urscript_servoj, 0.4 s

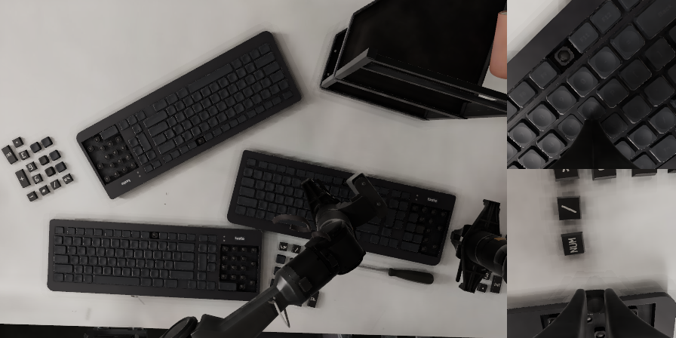R joints -14 100 -52 2 49 84, 265 -374 42, -5 2 -100, -98 21 5, 14. L joints -55 140 -120 0 65 -1, 314 -125 26, 8 -10 -99, -80 -60 0, 0. Camera 470 14 872, -10 2 -99, 3 -100 -2
servoj([-0.2491, 1.7466, -0.9108, 0.0410, 0.8610, 1.4621]) # right
rq_move(218) # right
servoj([-0.9668, 2.4471, -2.1027, 0.0087, 1.1340, -0.0127]) # left
rq_move(255) # left

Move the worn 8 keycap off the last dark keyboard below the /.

servoj([-0.4836, 1.7586, -0.8745, 0.0398, 0.7971, 1.2125]) # right
rq_move(255) # right
servoj([-0.9675, 2.4865, -2.0770, 0.0077, 1.1330, -0.0093]) # left
